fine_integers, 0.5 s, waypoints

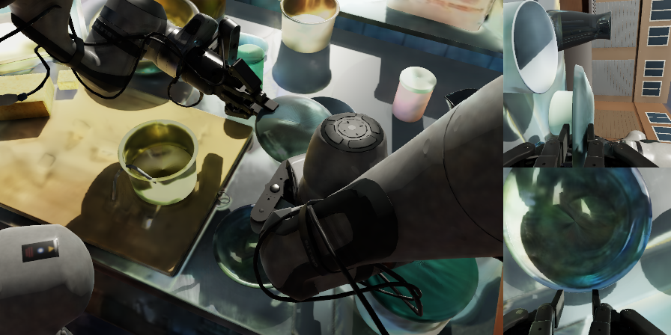R 328 31 51, 2 5 -100, 100 -9 2, 35. L 526 188 162, -20 -97 -14, -4 -13 99, 24. Camera -57 -21 811, 56 23 -80, 39 -92 1
32817,3076,5067,-23084,-21020,-747,3537,52626,18779,16195,16989,-1823,-1441,2365

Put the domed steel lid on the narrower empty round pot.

33007,3017,5822,-22935,-21034,-540,3588,58031,18732,15832,16855,1343,1284,9
